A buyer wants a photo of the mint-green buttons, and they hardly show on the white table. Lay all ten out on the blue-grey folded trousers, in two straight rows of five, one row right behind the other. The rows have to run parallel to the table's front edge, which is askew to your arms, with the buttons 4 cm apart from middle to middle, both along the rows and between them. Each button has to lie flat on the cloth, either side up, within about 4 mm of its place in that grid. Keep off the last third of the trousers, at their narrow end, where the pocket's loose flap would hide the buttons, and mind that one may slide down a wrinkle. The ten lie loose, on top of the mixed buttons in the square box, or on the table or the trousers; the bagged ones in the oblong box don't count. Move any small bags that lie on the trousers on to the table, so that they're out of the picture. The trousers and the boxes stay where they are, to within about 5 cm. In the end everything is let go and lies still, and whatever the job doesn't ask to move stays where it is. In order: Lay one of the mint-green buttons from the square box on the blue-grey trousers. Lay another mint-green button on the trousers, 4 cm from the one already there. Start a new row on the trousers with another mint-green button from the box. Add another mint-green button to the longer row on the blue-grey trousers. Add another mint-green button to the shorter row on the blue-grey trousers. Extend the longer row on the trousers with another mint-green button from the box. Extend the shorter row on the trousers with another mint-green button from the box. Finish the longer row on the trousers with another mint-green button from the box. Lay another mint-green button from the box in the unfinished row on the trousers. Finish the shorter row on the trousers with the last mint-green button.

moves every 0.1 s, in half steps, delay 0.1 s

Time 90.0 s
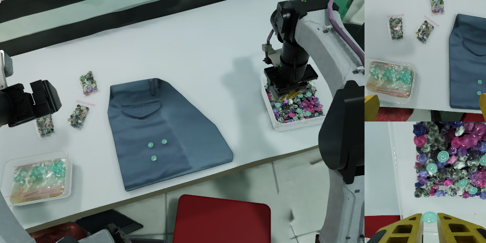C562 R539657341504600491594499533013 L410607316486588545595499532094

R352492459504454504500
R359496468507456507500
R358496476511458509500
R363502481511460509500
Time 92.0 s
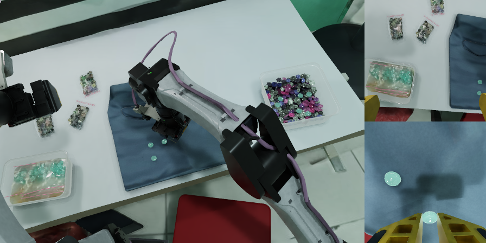C562 R477670327502600500549499587013 L410607316486588545595499532094

R494490501
R494490499
R494490499
R494490499
R494490499
R494490499
R494490499
R494490499
R494490499
R494490499
R494490499
R494490499
R496490502
R496490502
R496490502
R496490502
R496490502
R496490502
R496490502
R496490502
R496492502
R496492502
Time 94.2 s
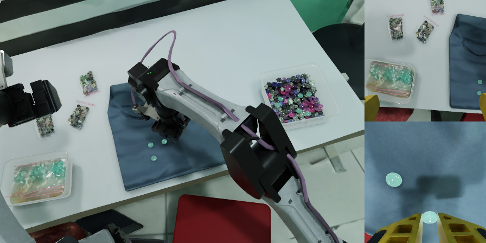C562 R477670327501600500549499587013 L410607316486588545595499532094

R496492502
R496494500
R496504496
R495510493
R497516492
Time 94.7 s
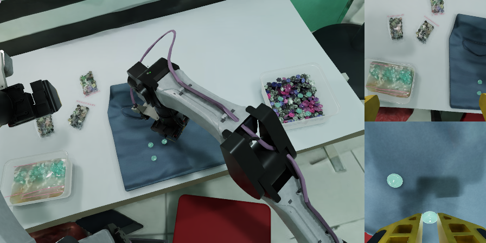C562 R476670327501600501548499588013 L410607316486588545595499532094

R499516492
R501516494
R500514496
R500518496
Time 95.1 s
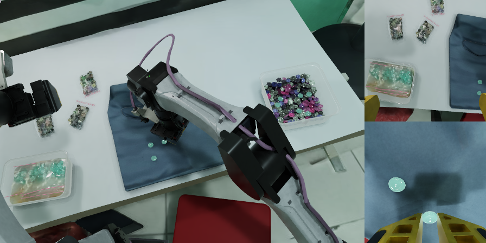C562 R476672327501600501548499588013 L410607316486588545595499532094

R500516496
R500510498
R500504498
R502504496
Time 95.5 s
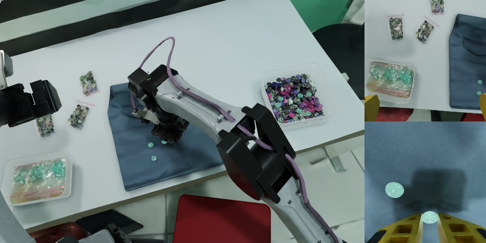C562 R476674327501600501548499588013 L410607316486588545595499532094

R503504494
R503504494
R503504494
R503504494
R503504494
R505504494
R505504494
R503500494
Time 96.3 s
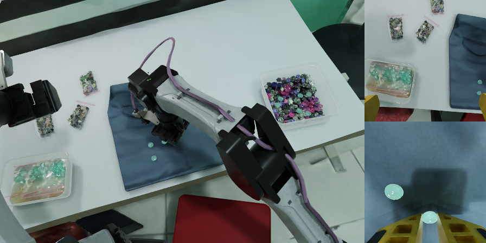C562 R476675327501600501548499588013 L410607316486588545595499532094

hold
hold
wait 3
R500496498
R500494500
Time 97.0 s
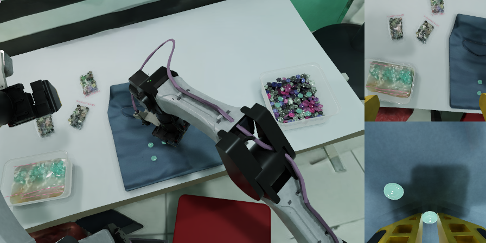C562 R476675326501600500548499588013 L410607316486588545595499532094

R500492502
R498492502
R498492502
R498492502
R498492502
R500492502
R500492502
R500476502
R500460502
R499460506
R499466510
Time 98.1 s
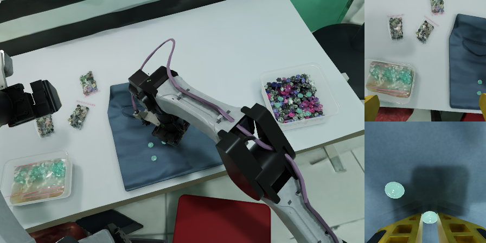C562 R476674326501600500548499588013 L410607316486588545595499532094

R502482504
R504492502
R504500502
R504504502
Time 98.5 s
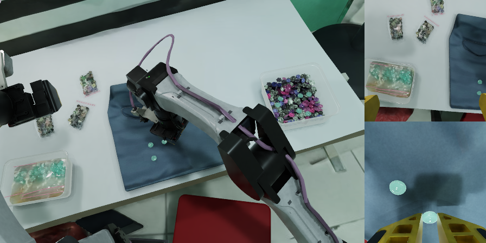C562 R475672327500600501548499588013 L410607316486588545595499532094

R504508502
R506510503
R506510501
R504506502
R504504502
R504502504
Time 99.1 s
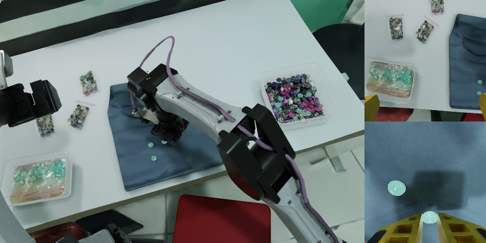C562 R476673327501600501548499588013 L410607316486588545595499532094

R504502504
R504502502
R504502502
R504502502
R504502502
R504502502
R504502502
R504502502
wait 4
R500498500500500500514
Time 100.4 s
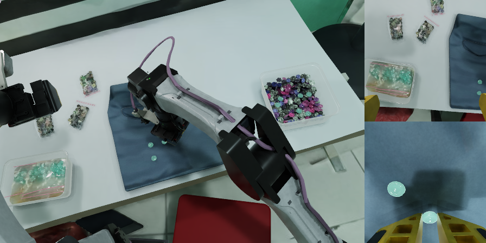C562 R476674326501600501548499588013 L410607316486588545595499532094

R500498500500500500510
R500498500500500500505
hold
hold
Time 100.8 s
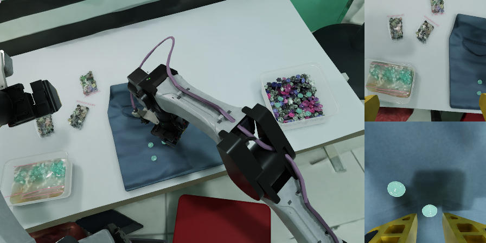C562 R476674326501600501548499588023 L410607316486588545595499532094

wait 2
R502466500
R500430500
R529414509500508502500
R561418513500516500500
